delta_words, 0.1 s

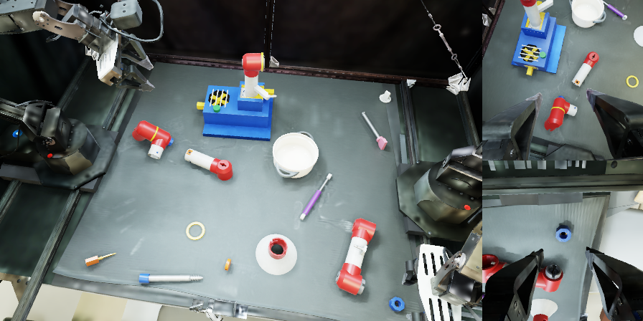R 320 707 126, 0 100 -1, -17 -1 -99, 54. L -209 512 548, 61 78 11, 17 0 -99, 59. Camera 777, -1 84 54, 100 2 0

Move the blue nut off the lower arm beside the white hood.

R down 2 away 1 tipaway 0 open 1 L right 0 tipaway 0 open 1
